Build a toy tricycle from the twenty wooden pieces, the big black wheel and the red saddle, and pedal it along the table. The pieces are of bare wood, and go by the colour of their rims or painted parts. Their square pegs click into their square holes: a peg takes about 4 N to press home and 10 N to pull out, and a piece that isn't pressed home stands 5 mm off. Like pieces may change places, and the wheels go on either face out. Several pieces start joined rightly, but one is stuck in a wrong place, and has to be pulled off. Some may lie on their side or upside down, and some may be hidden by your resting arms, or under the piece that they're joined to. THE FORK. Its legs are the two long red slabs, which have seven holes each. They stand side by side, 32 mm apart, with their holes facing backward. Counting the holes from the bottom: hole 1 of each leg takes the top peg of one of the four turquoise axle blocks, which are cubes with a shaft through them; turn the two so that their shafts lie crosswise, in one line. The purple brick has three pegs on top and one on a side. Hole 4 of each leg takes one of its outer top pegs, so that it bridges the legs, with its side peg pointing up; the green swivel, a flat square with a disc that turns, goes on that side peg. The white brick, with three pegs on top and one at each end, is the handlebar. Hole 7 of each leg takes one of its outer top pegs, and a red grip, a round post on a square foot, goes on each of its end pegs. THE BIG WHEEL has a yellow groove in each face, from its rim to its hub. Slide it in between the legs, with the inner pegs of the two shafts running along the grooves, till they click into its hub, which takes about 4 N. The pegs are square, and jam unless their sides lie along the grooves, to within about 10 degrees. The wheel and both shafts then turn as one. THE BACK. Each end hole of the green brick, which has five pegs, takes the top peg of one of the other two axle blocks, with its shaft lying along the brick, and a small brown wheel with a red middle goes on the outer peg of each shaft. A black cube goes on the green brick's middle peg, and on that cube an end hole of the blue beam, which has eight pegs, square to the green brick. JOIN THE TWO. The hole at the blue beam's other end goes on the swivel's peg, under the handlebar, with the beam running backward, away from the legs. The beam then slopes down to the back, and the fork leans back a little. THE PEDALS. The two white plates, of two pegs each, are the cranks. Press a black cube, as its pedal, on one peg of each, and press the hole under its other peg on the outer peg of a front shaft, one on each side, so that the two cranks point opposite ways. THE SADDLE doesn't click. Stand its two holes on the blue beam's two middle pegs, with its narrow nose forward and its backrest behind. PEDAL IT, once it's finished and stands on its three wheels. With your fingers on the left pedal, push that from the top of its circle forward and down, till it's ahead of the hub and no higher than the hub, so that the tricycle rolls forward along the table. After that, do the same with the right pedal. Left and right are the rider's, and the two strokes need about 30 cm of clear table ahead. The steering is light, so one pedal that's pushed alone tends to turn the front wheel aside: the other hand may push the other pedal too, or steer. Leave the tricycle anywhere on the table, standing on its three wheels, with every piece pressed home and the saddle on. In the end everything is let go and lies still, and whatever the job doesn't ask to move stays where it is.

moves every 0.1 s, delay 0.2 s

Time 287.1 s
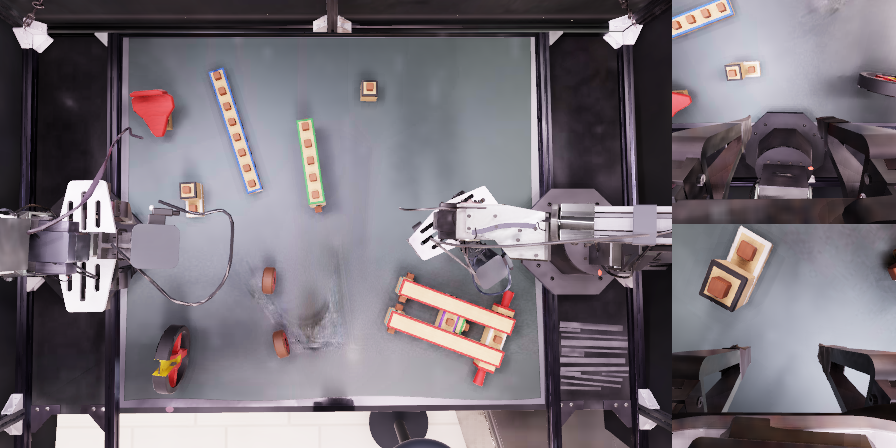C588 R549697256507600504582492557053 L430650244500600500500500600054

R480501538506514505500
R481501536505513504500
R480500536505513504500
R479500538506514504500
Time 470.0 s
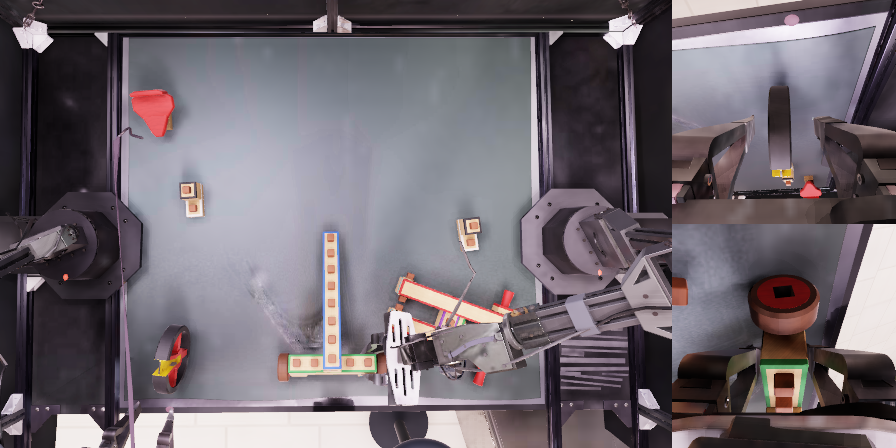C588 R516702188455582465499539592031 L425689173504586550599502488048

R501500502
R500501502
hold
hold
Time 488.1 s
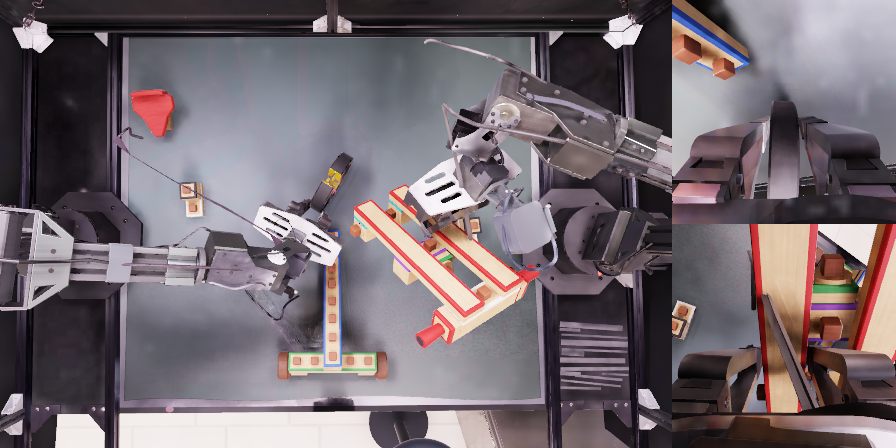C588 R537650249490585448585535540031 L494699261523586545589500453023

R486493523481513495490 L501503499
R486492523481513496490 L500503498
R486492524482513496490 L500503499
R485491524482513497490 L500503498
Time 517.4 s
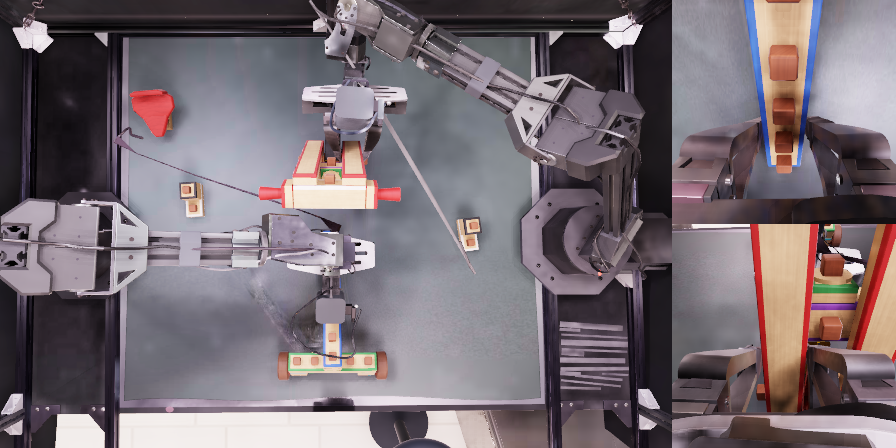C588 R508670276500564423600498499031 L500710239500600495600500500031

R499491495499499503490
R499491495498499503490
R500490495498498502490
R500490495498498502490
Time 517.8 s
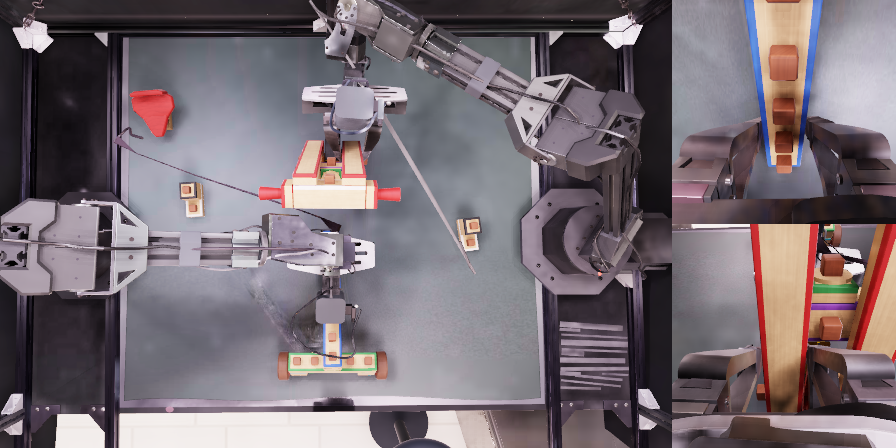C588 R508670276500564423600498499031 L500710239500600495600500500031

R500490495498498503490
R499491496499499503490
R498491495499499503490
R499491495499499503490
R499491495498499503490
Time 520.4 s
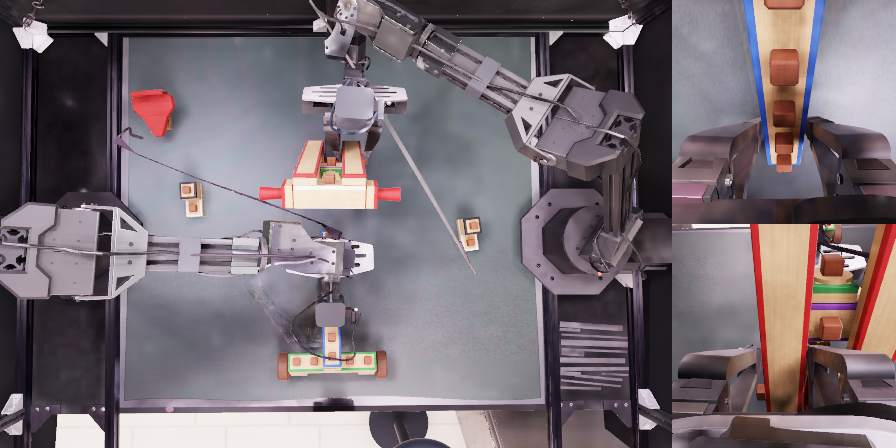C588 R508670276500564423600498499031 L499708239498600502600502502031

R499491495498498502490 L505453493521502497490
R499491495498499503490 L505452491521502497490
R498491494499499503490 L504454489521502498490
R498492493499499503490 L504454486521502497490
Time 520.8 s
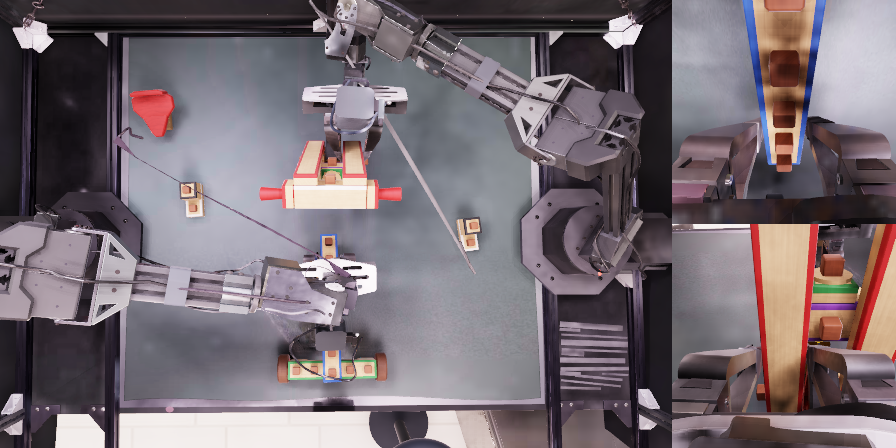C588 R509670276501564423600498500031 L499698237497597522600502502031

R499494483498498502490 L505458484520501497490
R500496474498498502490 L504461482520500498490
R499496463499498503490 L504463481520500498490
R498493457500498505490 L503464479521500498490
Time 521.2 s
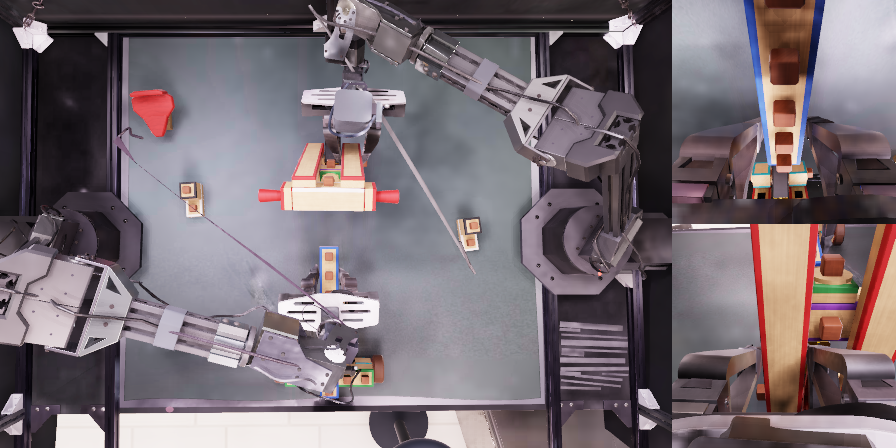C588 R508672274501563423600497499031 L499683232498587549600502500031

R499490468500498505490 L503475486514500498490
R499490471499499505490 L503477487513500498490
R500490474499499504490 L504477488513500498490
R500489478499499504490 L503479490511499498490
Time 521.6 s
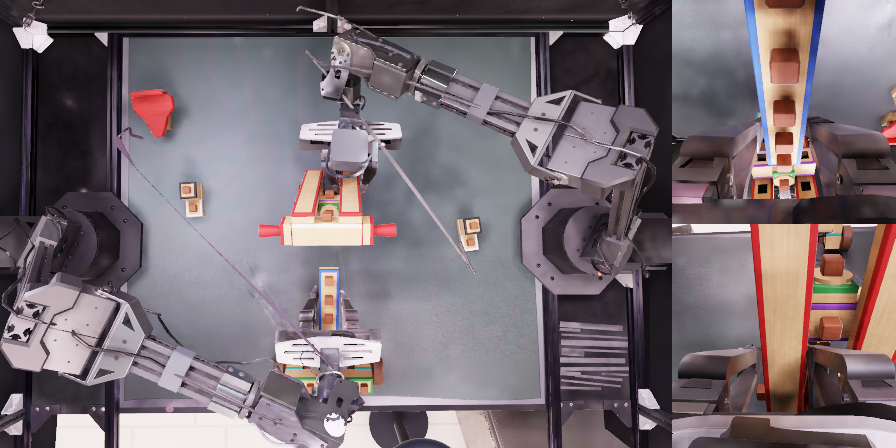C588 R508675263502564423600497500031 L499673225499575566600502499031

R499488476499498504490 L503484491508500498490
R499487478499499504490 L503486496506500498490
R500487481498499504490 L503489497504500498490
R500487483498500504490 L503491499503500498490
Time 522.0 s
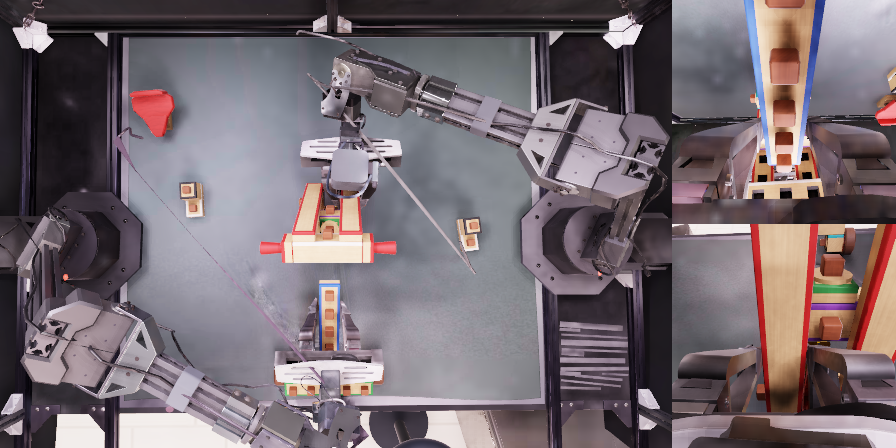C588 R508676257502564424600497500031 L500669221499567574600502500031

R500486484498500504490 L503492500
R500486485498499504490 L503493502
R500486485498499504490 L503494502
R500486487498499504490 L503493501
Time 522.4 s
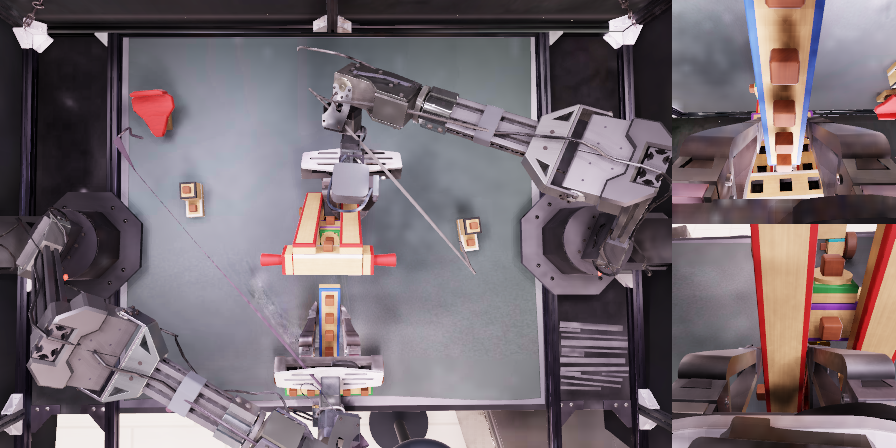C588 R508677253502564424600497500031 L500668220499565576600502500031

R499486489498499504490 L503494502
R500486489499499504490 L503494502
R500486490498499503490 L503494502
R500486492498499503490 L503494502
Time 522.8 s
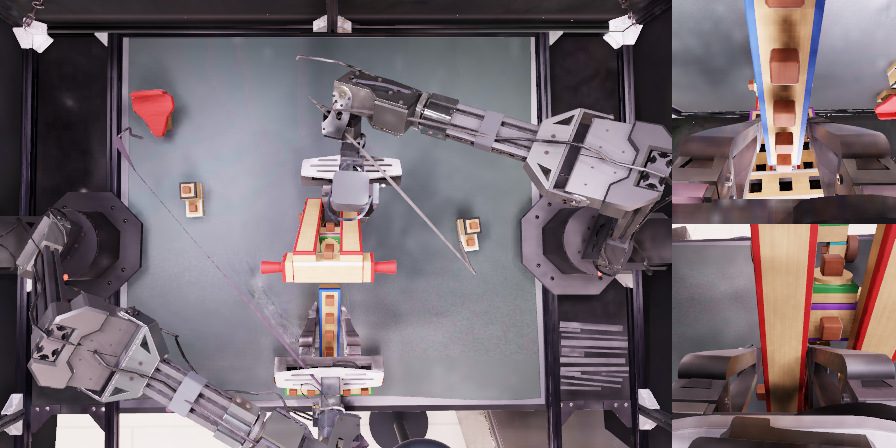C588 R508677251502564424600497500031 L500668220499565576600502500031

R500485494498499503490 L503494502
R500486494498500503490 L503494502
R500486494498500503490 L503494502
R500485494498499504490 L503494502
R500485494498499504490 L503494502
R500485494498499503490 L503494501
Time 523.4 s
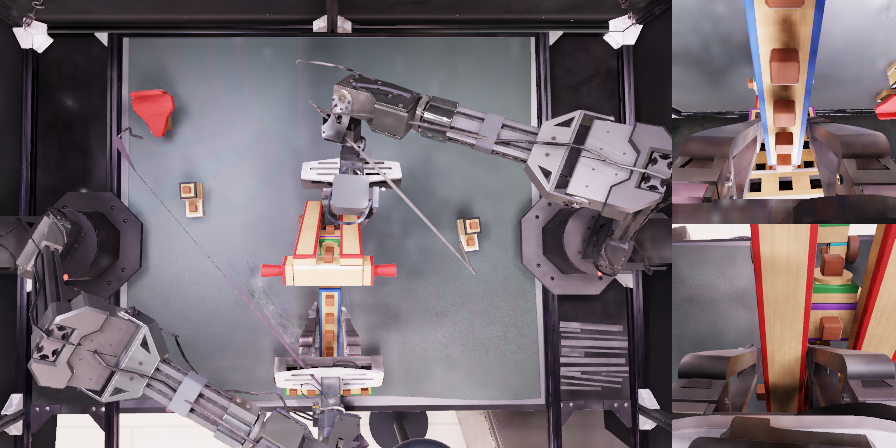C588 R508678250502565424600497501031 L500668220499565576600502500031

R500485494498499503490 L502496502
R500485494498499503490 L501497501
R499484494498499504490 L501497501
R499485494498499504490 L501497502
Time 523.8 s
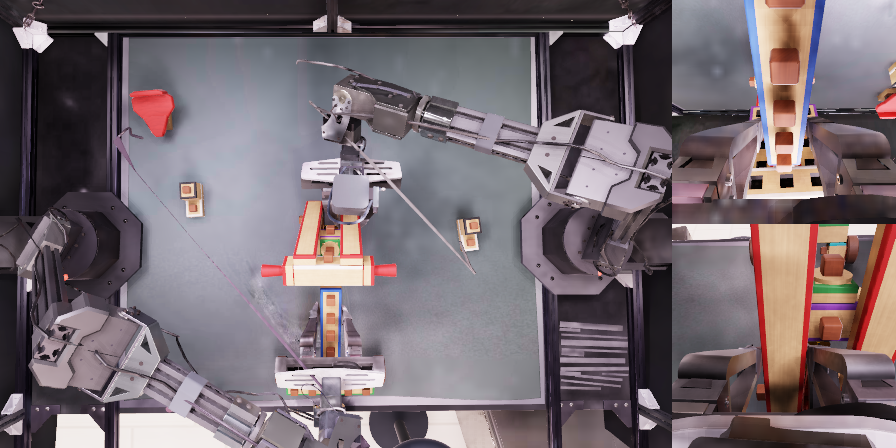C588 R508678250502564424600497501031 L500667220500565576600501500031

R499487495499500503490 L501497502
R500489497 L501497501
R500490497 L501497502
R500491496 L501497502
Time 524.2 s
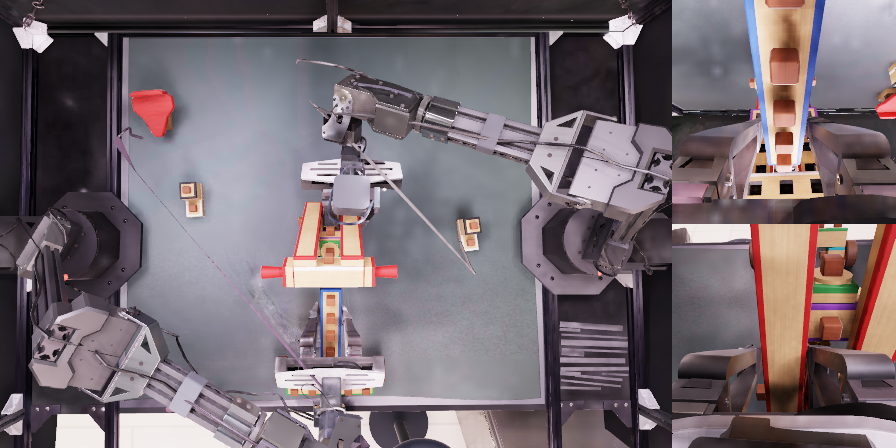C588 R508676250502564423600498501031 L500667220500565576600501500031

R500491496 L501497501
R500491497 L501497502
R500491497 L501497502
R500493497 L501497502
R500494497 L501497501
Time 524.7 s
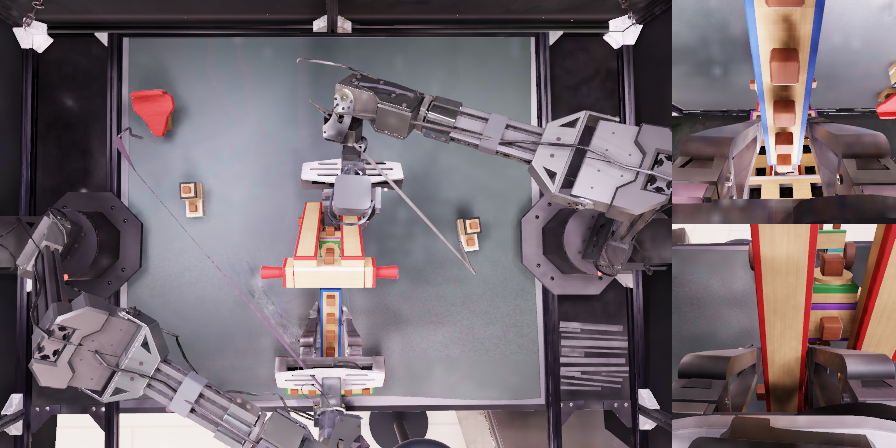C588 R508675249501564423600499501031 L500667220500565576600501500031

R500495497 L501497501
R500494497 L501497502
R500494497 L501497501
R500494497 L501497501
R500496496 L501497501
R500497493 L501496501
R500497491 L501496501
R499496489499500502490 L501496500
R499497490 L501496500
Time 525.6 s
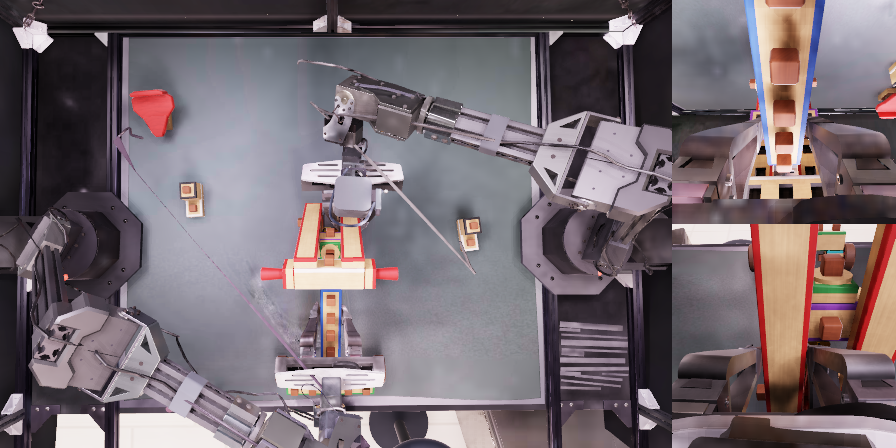C588 R508676249501564423600499500031 L500667220500564576600501500031

R499497490 L501495500
R499496490 L501496501
R500495490 L501497501
R500494489 L501497502
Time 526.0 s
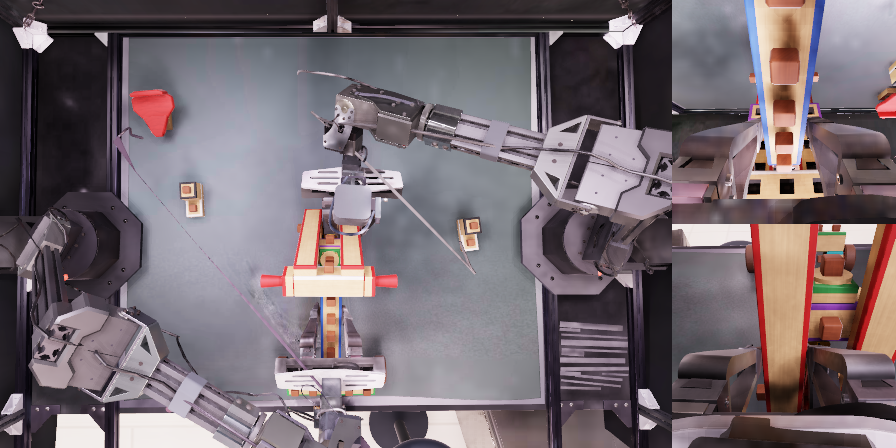C588 R508676246500564423600500500031 L500666220500565576600501500031

R500495489 L500498502
R499495492 L500498501
R500495492 L500498502
R500495491 L500497502
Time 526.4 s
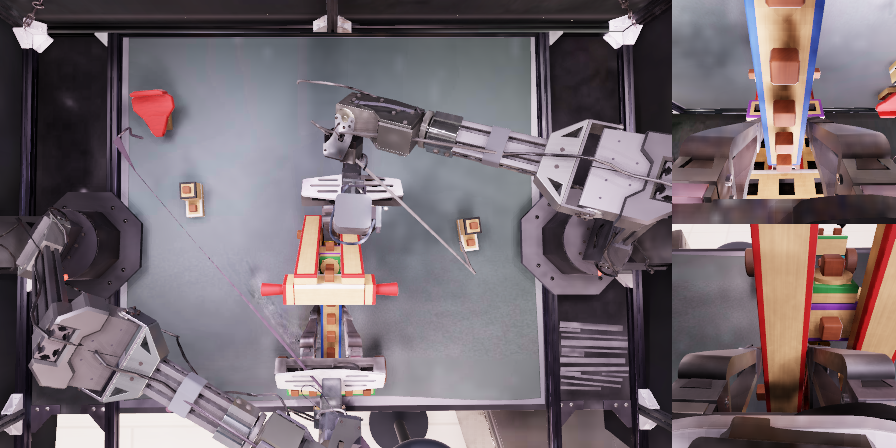C588 R508676243500564423600500500031 L500666220500565576600501500031

R500496489 L500497503
R500495489 L500497503
R500495487 L500497503
R500495486 L499496504
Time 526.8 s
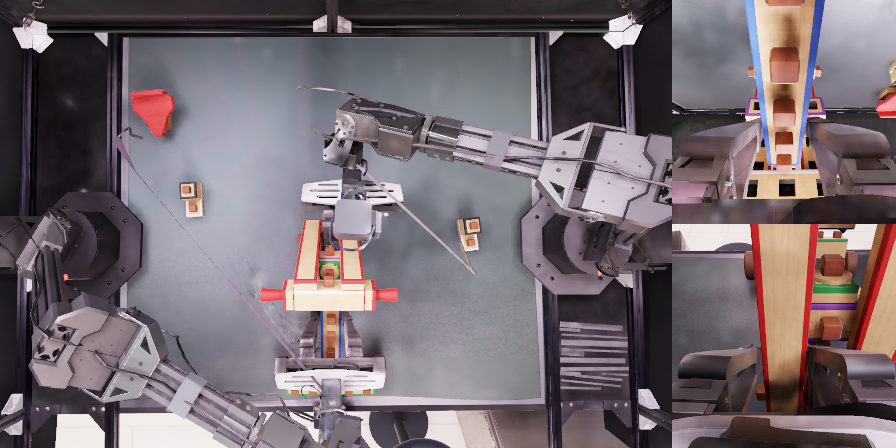C588 R508676241500564423600500500031 L500666220500565576600501500031

R500496488 L499496504
R501496486 L499497505
R501497484498498501490 L499496506
R500497484 L499496506
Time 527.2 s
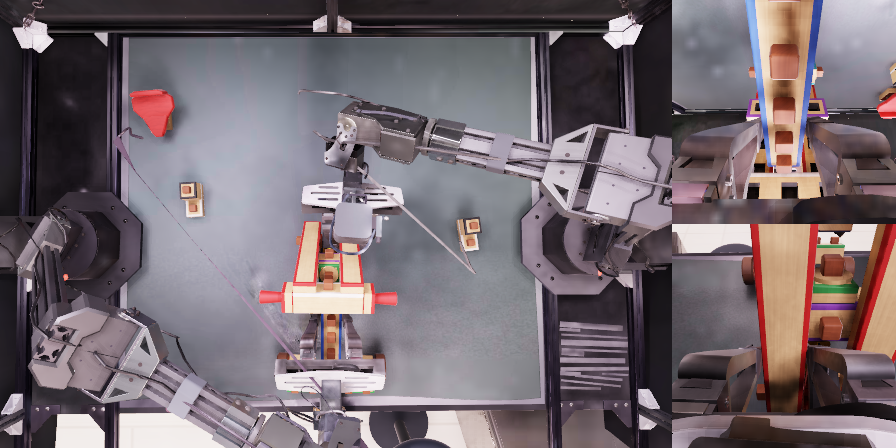C588 R507676240499564423600500499031 L500666220501565576600500499031

R501497486 L499496507
R501497491 L499496507
R500496498 L498496506
R500496500 L499496505
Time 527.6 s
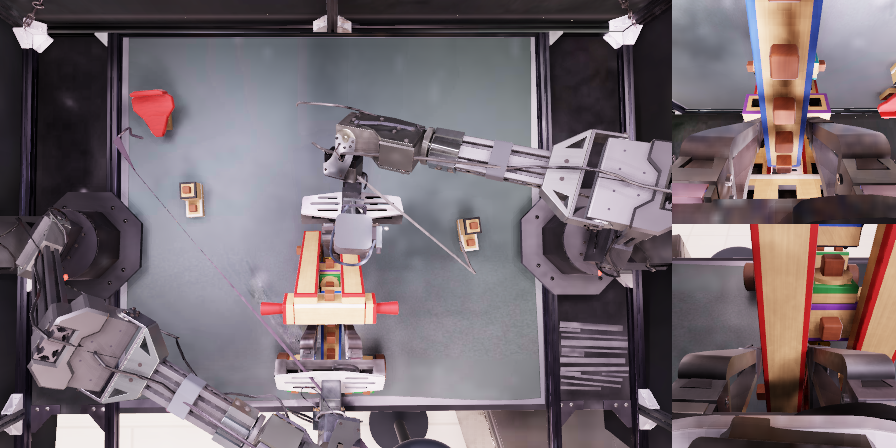C588 R508676236500563423600500501031 L501666220501565576600500499031

R499496500 L499497503
R500496500 L499497502
R500496500 L499497502
R499496500 L499496503
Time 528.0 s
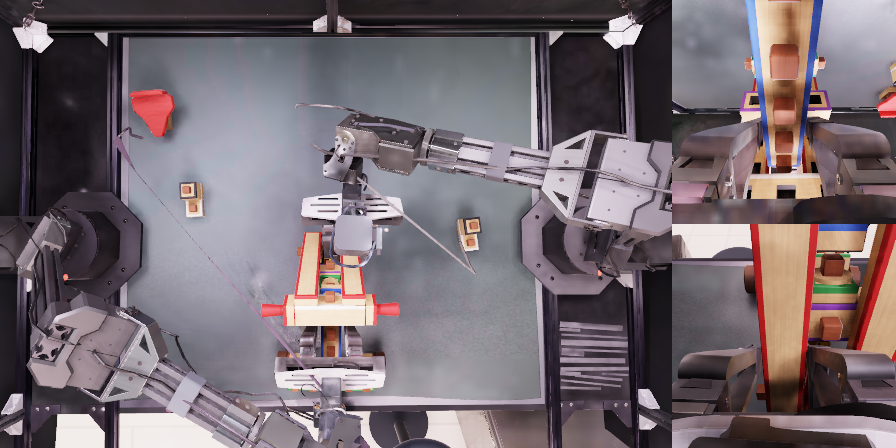C588 R508676236500563423600500501031 L500666221500564576600501499031

R500496500 L499496503
R500496500 L499496502
R499496500 L499496503
R499496500 L499497502
R500496500 L500497502
R500496500 L500497501
R500497500 L500497501
L500497501
R500498501 L500497501
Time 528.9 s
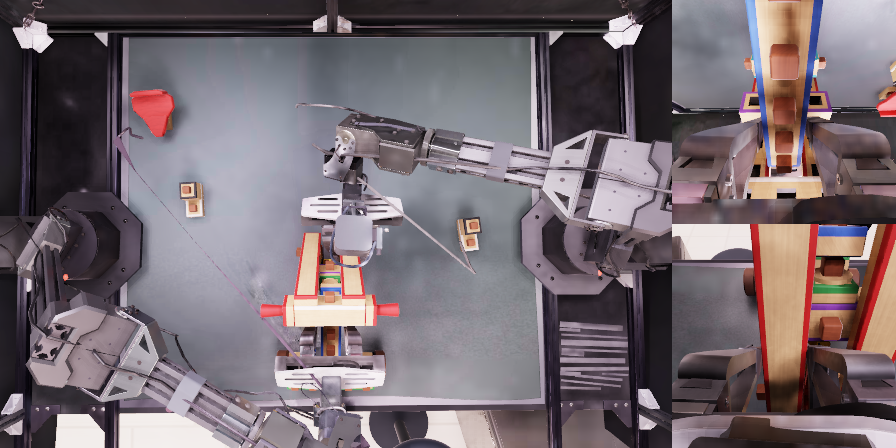C588 R508676236500563422600501501031 L500666221500564577600501499031

R500498501 L499497501
R500498501 L499497501
R500498500 L499497501
R500498501 L500497501
R500498501 L500497501
L500497501
L500497501
R500498501 L500497501
R501498500 L499497500498500499490
L499496499496501499490
R500498500 L499496499496500499490
L499497498496501499490
L499498498497501499490
L500498499
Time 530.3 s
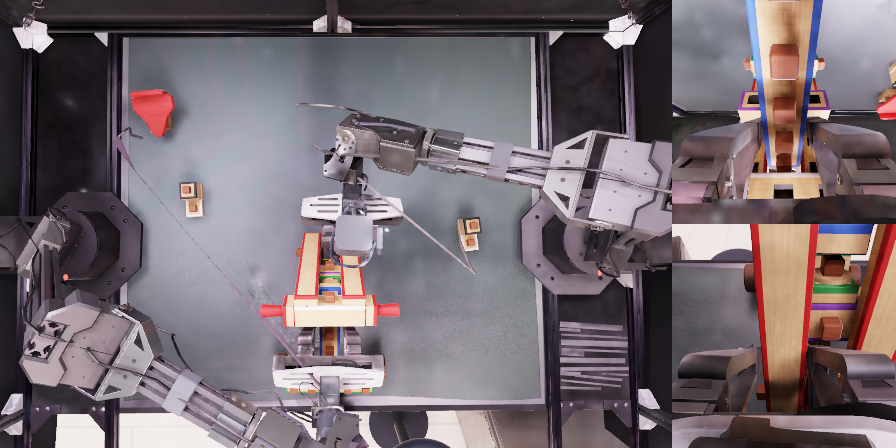C588 R508675236500563422600501501031 L500665221500566575600500499031

hold
hold
hold
hold
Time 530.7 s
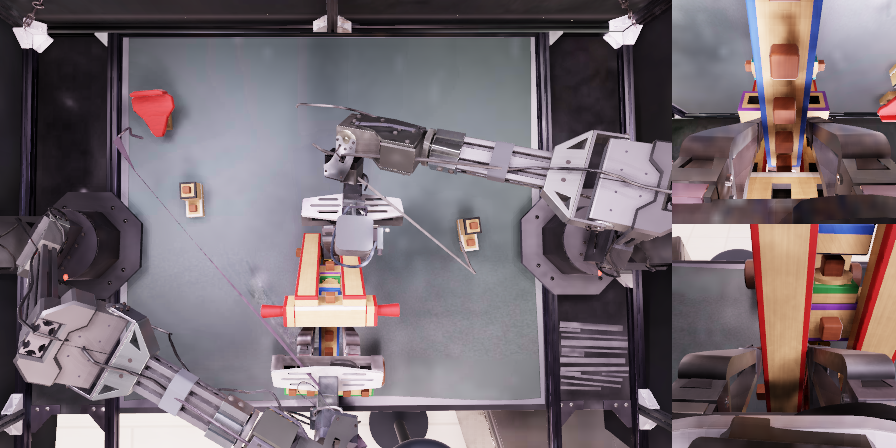C588 R508675236500563422600501501031 L500665221501568573600500498031

L501499499
hold
L501500498
L501499498
L501500498
L501499498
L501499498
L502500498
L501499498
L501499498
L501500498
L501500498
L501499498
L501499498
L501500498
hold
L501500498
hold
L501500498
L501500498
L501500498
L501500498
L501501498
L501500498
L501500499
L501500498
L501500498
L501500498
L501503499
L500504498
L499507499
L499508500
L499507501
L499506502
L499508503
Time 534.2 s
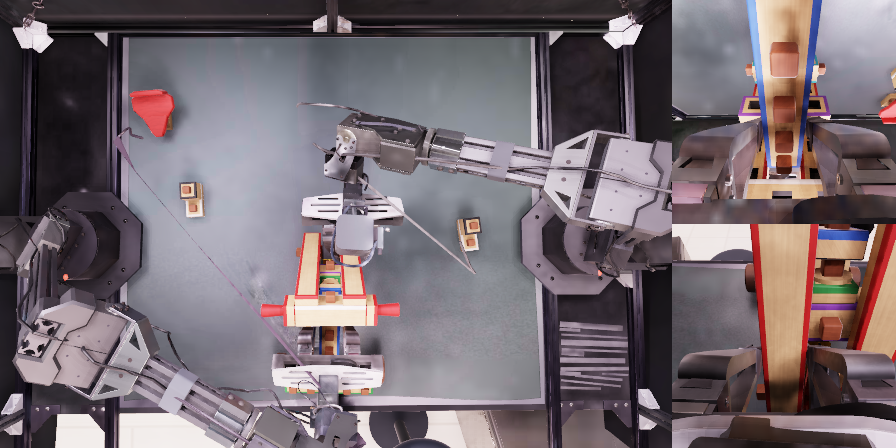C588 R508675236500563422600501501031 L500666221502568573600500498031

L500509503
L499510504
L499511505
L499511505
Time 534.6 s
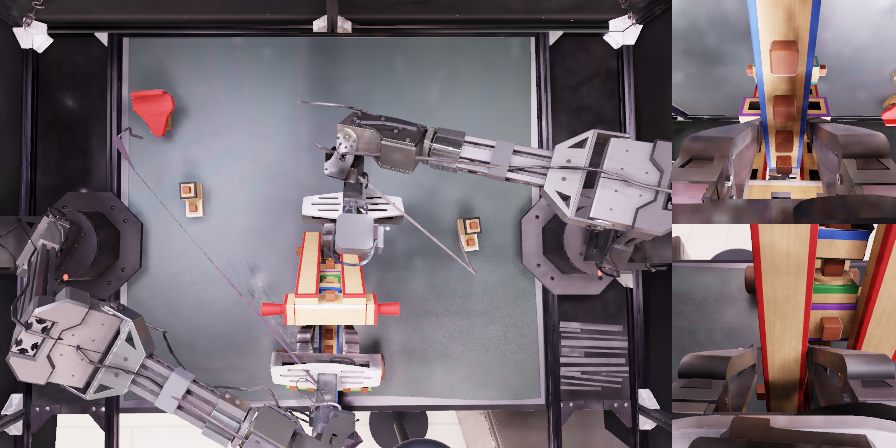C588 R508675236500563422600501500031 L500666221503569573600499497031

R499499498 L500510505501498502490
R500499498 L500510504501498503490
R499499498 L499510504501498503490
R499499498 L500511503501498502490
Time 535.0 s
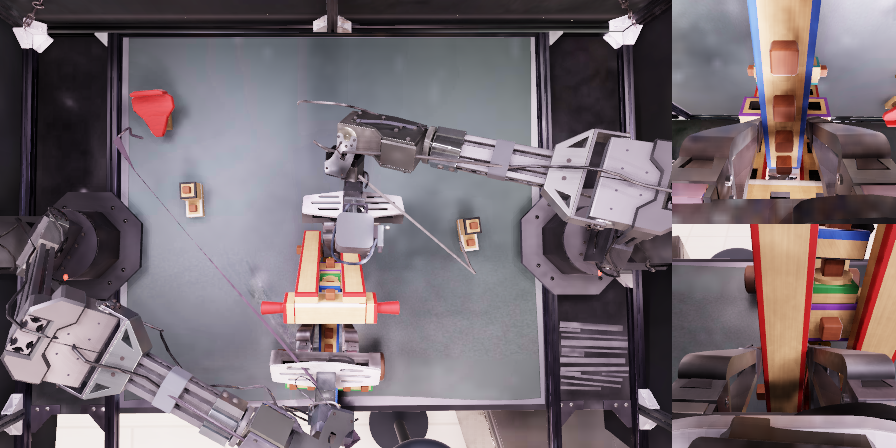C588 R508676237499563422600501500031 L500666221504569573600498497031

R500499497 L500511503
R500499497 L501510503
R500499498 L500511503
R499499498 L500511503501498502490
R499499498 L500511503
R500499497 L500511503
R499498498 L500511503501498502490
R499499498 L500511503501498502490
R500499497 L500511503
R499498498 L500511503
R500499498 L500511503
R499499498 L500511503
R500499498 L500511503501498502490
R499499498 L501510503
R500499497 L500510503
R500499497 L500510503
R500499497 L502509503
R500499497 L502509503
R499499497 L503509502
R500499497 L504509502
R500499497 L505508502
R500499498 L506508502
R500499497 L507508502
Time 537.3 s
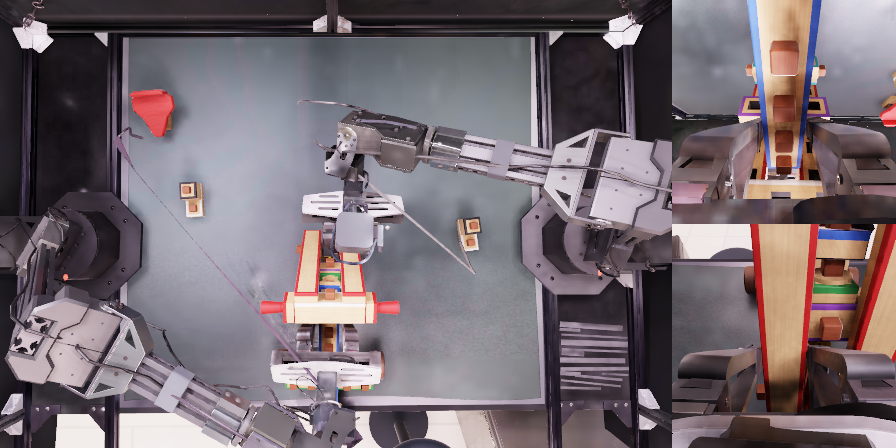C588 R508676237499563422600501500031 L500667222503569573600498498031

R500499497 L507508502
R499499498 L506507502
R499499498 L506508503
R499499499 L505507503
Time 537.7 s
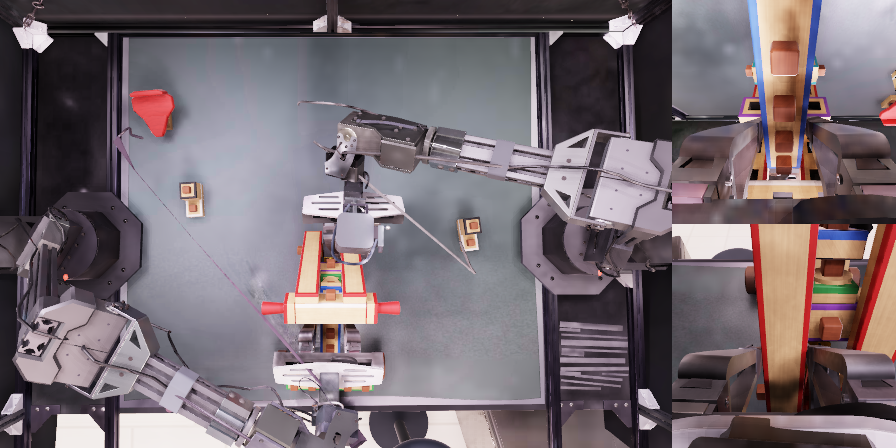C588 R508676237500563422600501500031 L500667221502569573600499498031

R499499499 L505507503
R499499499 L505507503
R499499499 L505507503
R498499499 L505507503
R499499499 L505507503
L503506504
R499499499 L501505504
R499499499 L499506505
R499499499 L497505506
R499498499 L496505505
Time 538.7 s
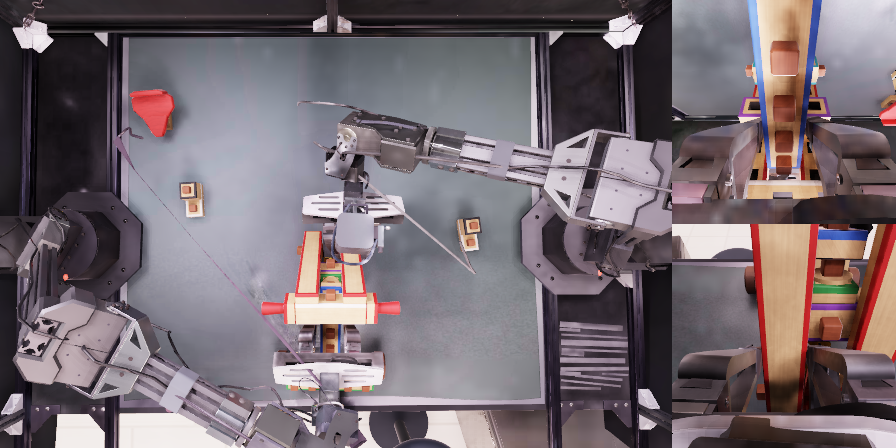C588 R508676237500563422600501500031 L500667221502569573600499498031

R500498498 L494505505
R501499498 L494504505
R501499498 L492504504
L493502502
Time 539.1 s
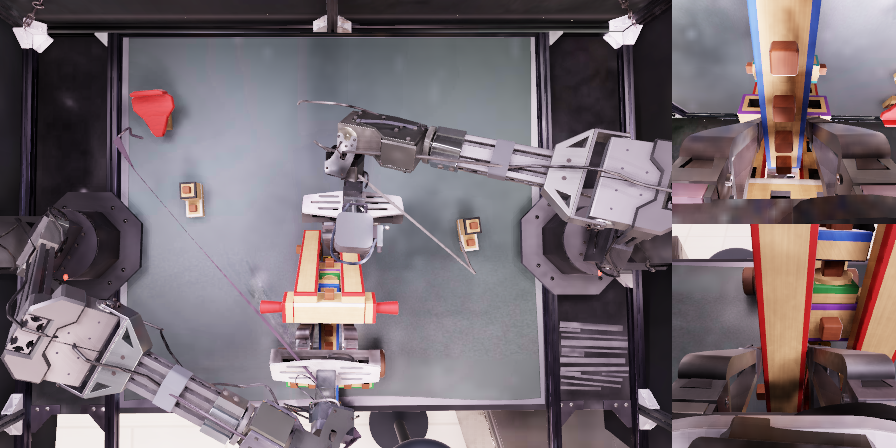C588 R508676237499563422600501499031 L500666222503568573600497498031

R502500499 L494502501
R503500499 L495502500
R503500498 L495502501
R503500498 L496502500
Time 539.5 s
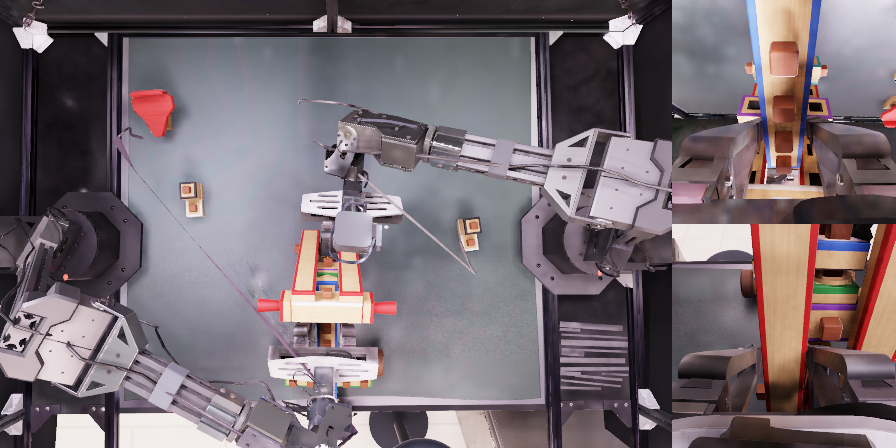C588 R507675237498562422600501498031 L499667223503569573600497498031

R503500498 L496501501
R503500498 L496502501
R503500498 L495502500
R503500498 L497505501
R503500498 L499507502
R503500498 L500508501
R503501497 L501510502
R503501498499498500490 L502513502500500503490
R503501497 L504513503
R502501498498498500490 L503514503501499503490
R502501497 L503513504501499503490
R502501497497499500490 L502513503501499503490
R501502497496499500490 L502513504
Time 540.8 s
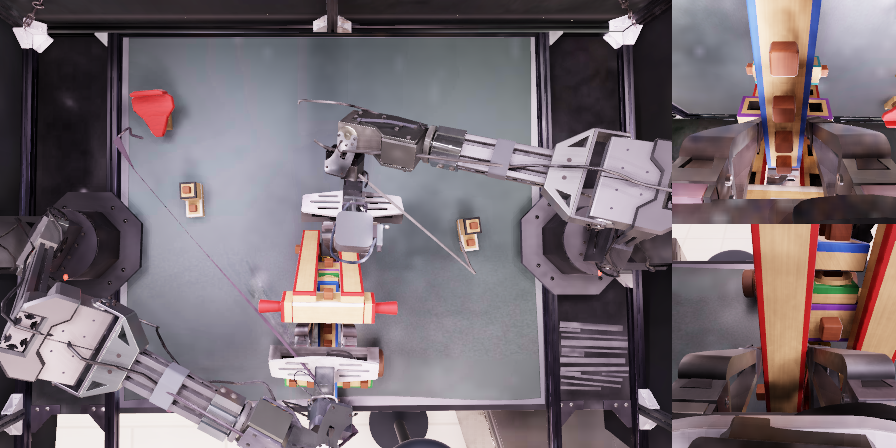C588 R507675237498562422600502499031 L499667223504569573600497497031

R501501497497499500490 L502513504501499503490
R501500498499499500490 L501513503500499503490
R501501498 L501512504500499503490
R501501498500499499490 L501513504500499503490
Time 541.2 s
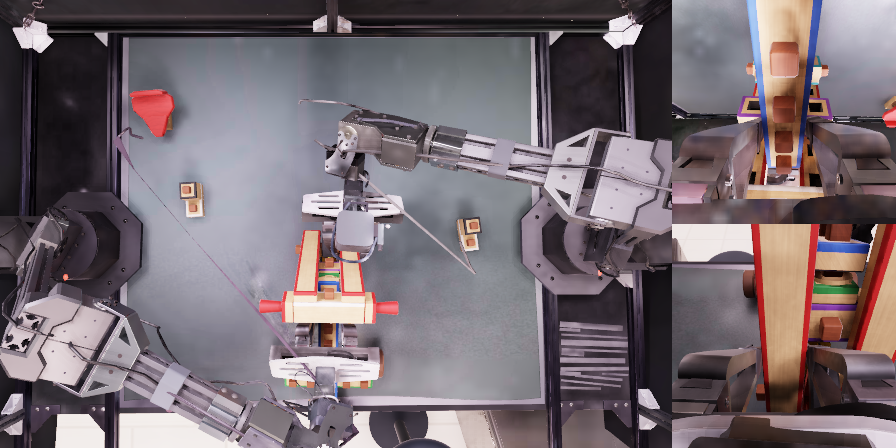C588 R507675237498562421600502499031 L500667223504568573600497497031

R501501498 L501513503500499503490
R501500498 L501513504501499503490
R501500498 L501512504
R501500498 L501512504
R501500498 L501512504
R501500498 L501512503501499503490
L501512504501499503490
L501512503501499503490
R500499498 L501512503
R500500498 L501512503
L501512503
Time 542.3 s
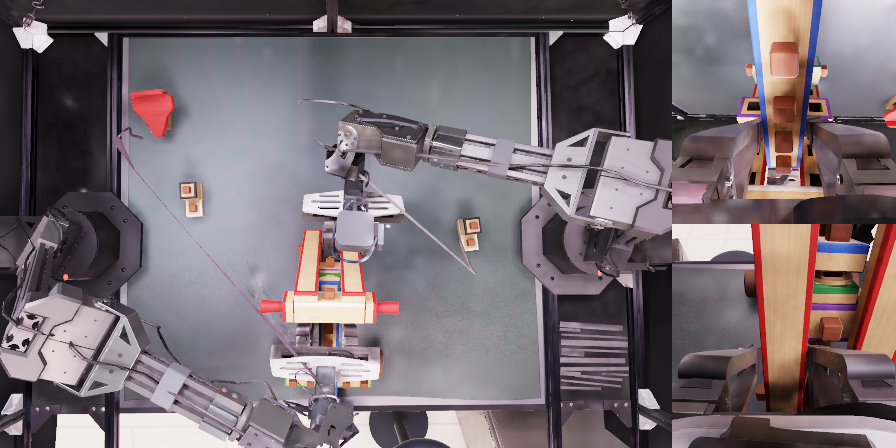C588 R508675237499562422600501500031 L500667223504569573600497497031

L500512504500498503490
L501509501
R499501498 L501506498
L500504495
L500505497
L500502495
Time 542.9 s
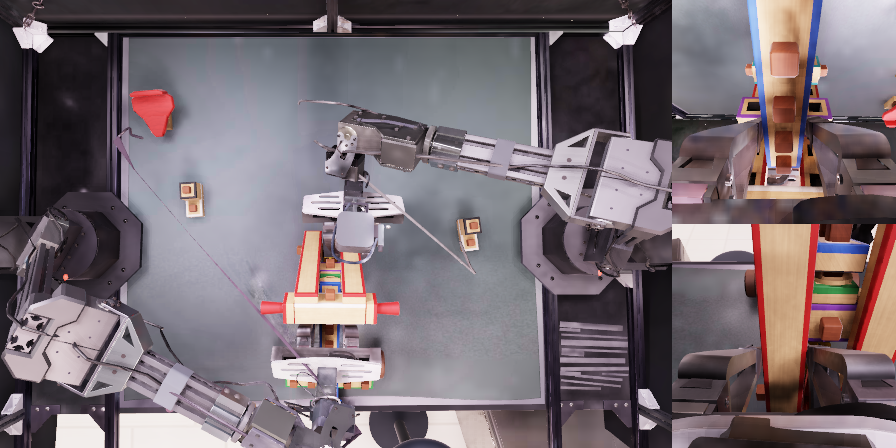C588 R508675237499562422600501500031 L500667223503569573600498498031

L500499493
L500496491
R500502502 L500497493
R500503503 L500496491
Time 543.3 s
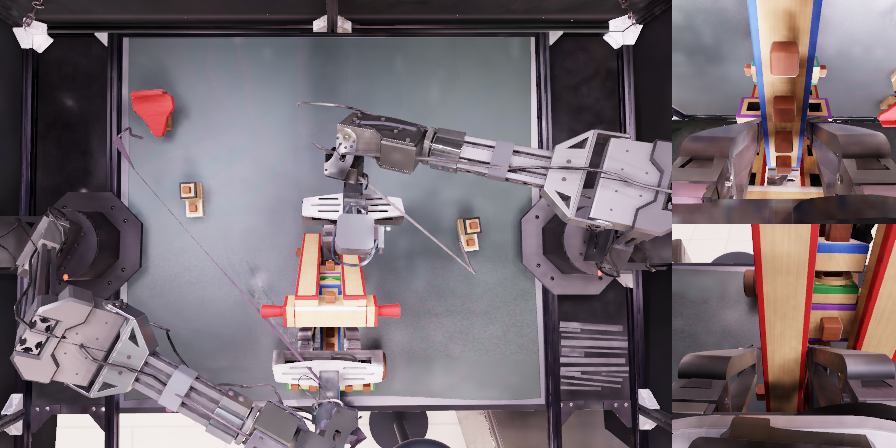C588 R508675236500562421600502501031 L500666222501569572600499500031

R500503504 L501493490
R500504505 L501491488
R500504506502502499490 L501493489
R501506507503502499490 L501491489501503499490
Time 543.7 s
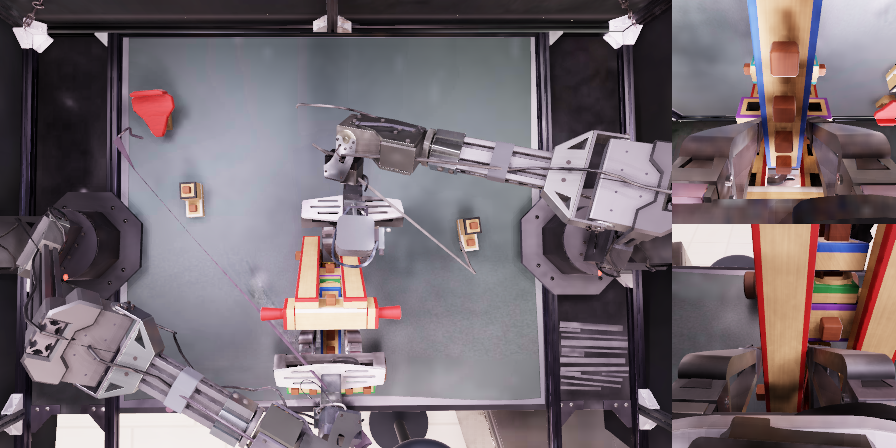C588 R508674235500560420600502502031 L500665221499569572600500501031

R501506509503502498490 L501489488501503499490
R501506509503502498490 L501486486501503498490
R500506510503503498490 L501488487501503498490
R500505509502503499490 L500496490
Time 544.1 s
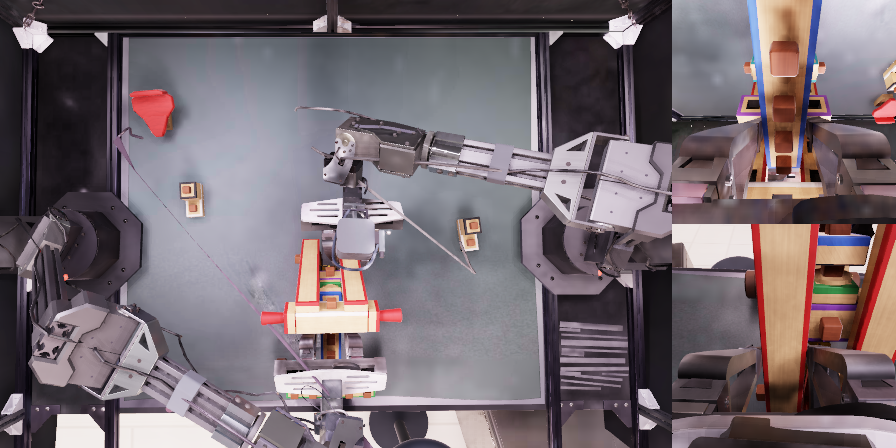C588 R508674234500560420600503503031 L500663219499569572600501501031

R500505510502503499490 L500499491
R500505510502503499490 L500499491
R500505510502503499490 L500499491
R500505510502503499490 L500499491
R500505510502503499490 L500499491
R500505510502503498490 L500499491
R500505510502503498490 L500499492
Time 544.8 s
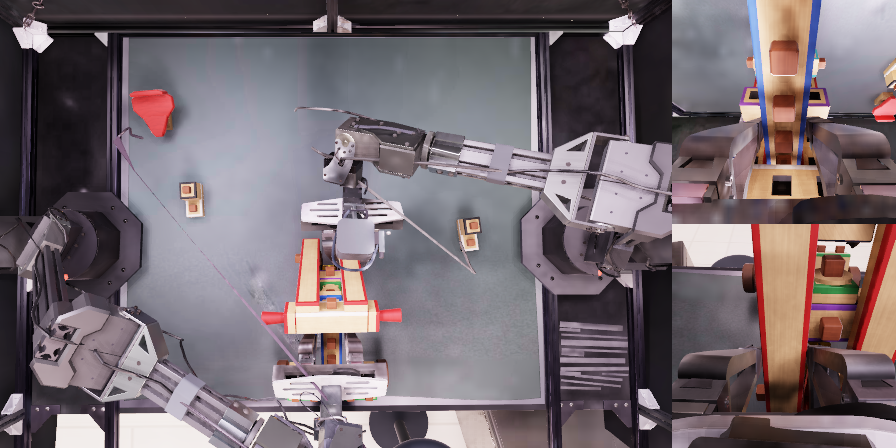C588 R508674234500561421600503503031 L500662218500569573600500501031

R500505511502503499490 L500499493
R500505512502503499490 L499499495
R500506513502503498490 L499499497
R500506513502504498490 L500499497
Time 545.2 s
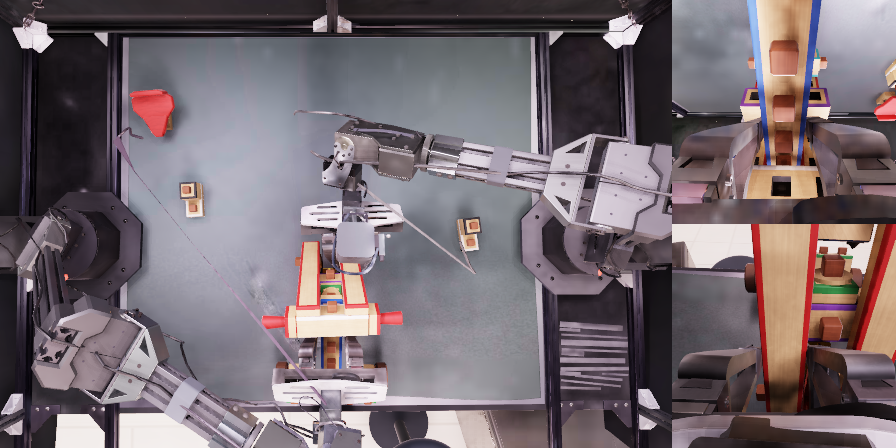C588 R508674233501561420600503503031 L501662217501569573600500499031

R500506513502503498490 L499499497
R500506513502504499490 L499499498
R500506513502504499490 L499499498
R500506513502504498490 L499499498
R500506514502504498490 L500499498
R501506513502503498490 L499499498
R500506513502503498490 L499499498
R500506513503503498490
R500506513503504499490
R500506514503504498490
R500506513502504498490
R500506513502504498490
R500506513502504498490
R500506513502504498490 L500500499499499501490
R500506513502504498490 L500499500498498501490
R500506514503504498490 L501500500498497501490
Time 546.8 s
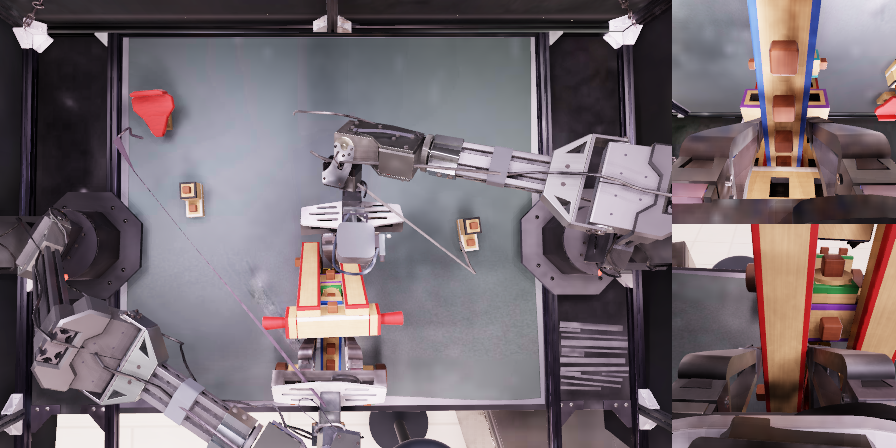C588 R508673232501560420600503504031 L500662217501569573600500499031

R500507515503504498490 L502501502498496502490
R501508516503504498490 L503500503498497501490
R500507516503504498490 L503501503
R500507516503504498490 L503501503
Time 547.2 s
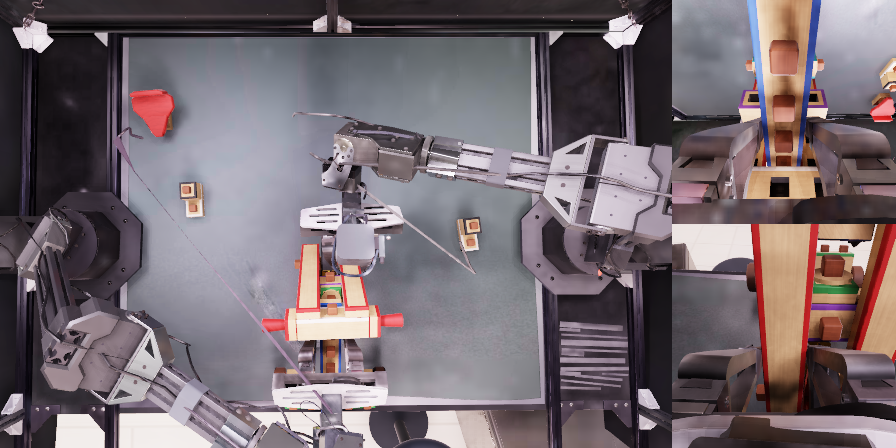C588 R508673232501560420600503504031 L500661216499570571600502501031

R501508516503504498490 L502501504
R500507516503504499490 L502501503
R500507516503504499490 L502501503
R500507516503504498490 L502501504
R500507516503504498490 L502501504
R500508516503504498490 L502500504
R500508516503504498490 L502501503
R500508516503504498490 L502501504
R500508516503504498490 L502501503
R501506515503504498490 L502501504
R501506515503504498490 L502500504
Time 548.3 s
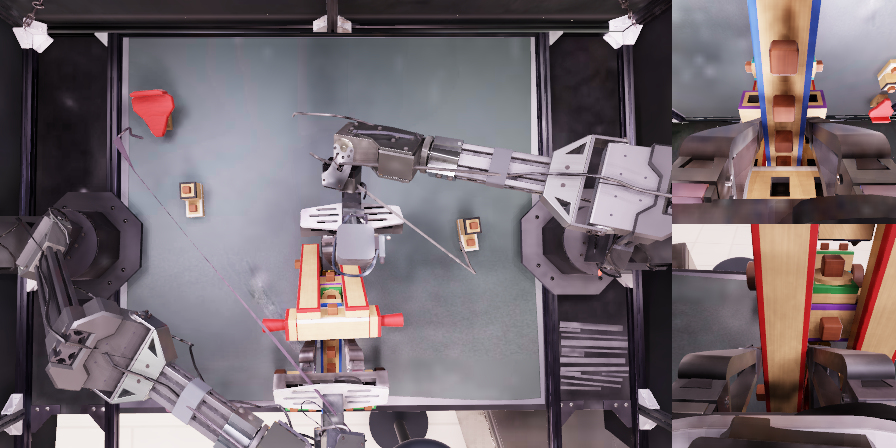C588 R508673232502560420600503504031 L500661216498571571600502501031

R500506515503504498490 L502500504
R500506515503504498490 L502500503
R500507515502504498490 L502500504
R500506515502504498490 L502500503
R500506515502504498490 L502499504
R500506515502504498490 L502500504
R500507515502504498490 L502500503
R500506515502504499490 L502500503
R500506515502504499490 L502500503
R500505515502504499490 L502500503
R500506515502504498490 L502500504
R501506515502504498490 L503499505
R500506515502504498490 L503499505
R500506515502504499490 L504499506
R500506515502504499490 L504498507
R500505515502504498490 L504498507
R500506514502504498490 L504499506
R500506514502504498490 L504499506
R500506514502504498490 L504499506
